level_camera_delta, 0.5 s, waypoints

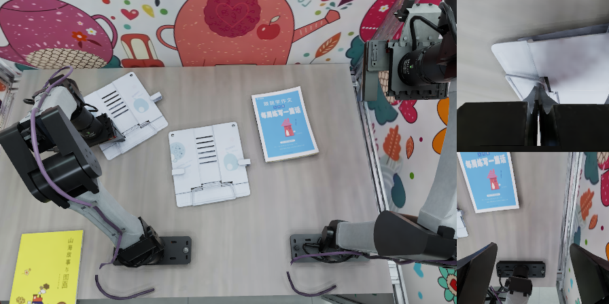R 302 491 304, -1 88 48, 100 0 2, 87. L -329 789 333, 6 100 -4, -37 6 93, 0. Camera 810, -1 94 35, 100 1 0

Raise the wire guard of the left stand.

R500500500 L470486468500530504500
